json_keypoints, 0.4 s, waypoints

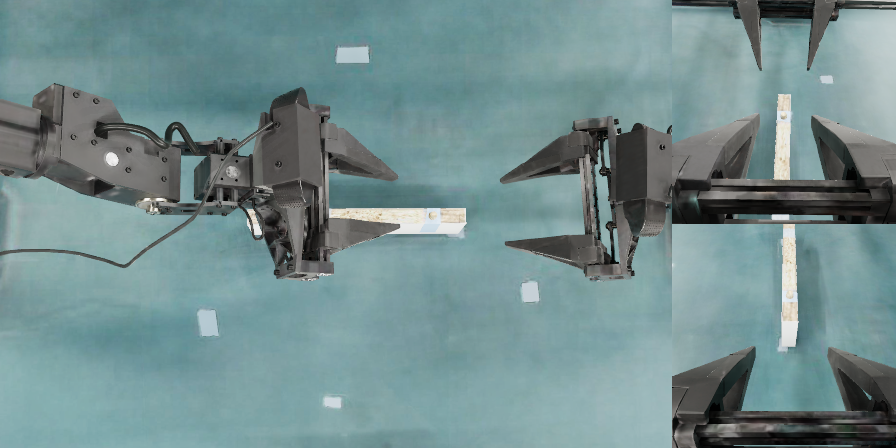R 4 -178 78, -1 91 -42, 100 1 0, 61. L -1 -38 129, 1 -89 -45, -100 -2 1, 40. Camera -170 3 809, 21 0 -98, 0 -100 0
{"right": {"points": [4.7, -287.2, 127.9, -36.7, -178.5, 77.8, 44.2, -178.0, 77.4]}, "left": {"points": [-2.1, 69.1, 182.1, -30.5, -38.8, 128.9, 29.5, -37.6, 128.2]}}

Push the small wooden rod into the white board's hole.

{"done": true}
